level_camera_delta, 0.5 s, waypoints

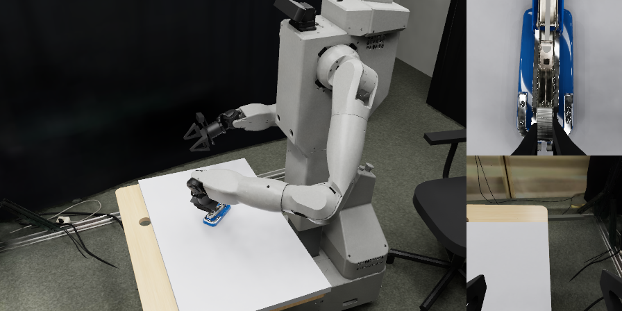R -184 1159 1786, -87 35 -34, -36 -1 93, 89. L -84 1254 1467, 18 92 35, 88 2 -48, 12. Camera 1311, 0 56 83, 100 0 0

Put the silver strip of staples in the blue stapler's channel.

R500500500 L504503497499500499488
